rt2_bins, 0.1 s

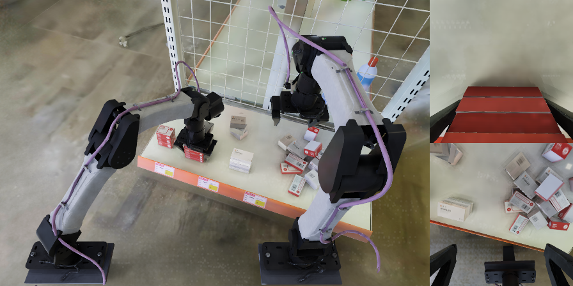R 301 -296 224, 9 1 -100, -5 -100 -2, 89. L 339 -16 17, -3 3 -100, -34 -94 -2, 76. Camera -196 -80 789, 60 0 -80, 0 -100 0

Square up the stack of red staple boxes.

0 128 128 128 128 128 128 0 127 129 132 129 129 129 0
